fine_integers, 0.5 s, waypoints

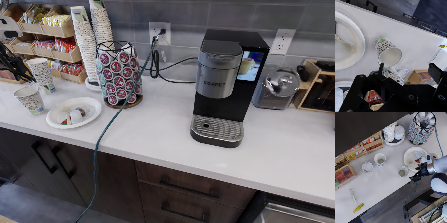R 410 143 215, 19 47 -86, -38 85 38, 88. Camera 63 -569 466, 77 23 -60, 30 -95 1
41032,14284,21542,-4773,27487,6420,8820

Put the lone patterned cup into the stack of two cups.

43422,11609,16255,-8651,23330,6324,8820
